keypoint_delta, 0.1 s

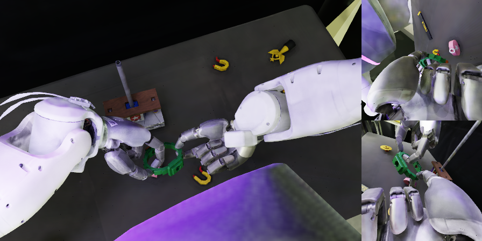R -7 678 211, -99 9 -9, -12 -88 47, 9, tips -26 -87 195, -22 -101 192, -14 -76 99, 6 -79 90, 22 -88 79. L -56 655 157, 36 78 -51, 40 36 84, 6, tips -39 89 191, -37 101 190, -18 73 100, 1 74 93, 22 80 85. Camera 789, 0 93 38, 100 0 0

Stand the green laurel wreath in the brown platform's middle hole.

R500500500499492504501508496 L500500500505505511495495489t500500500i500500500r500500500
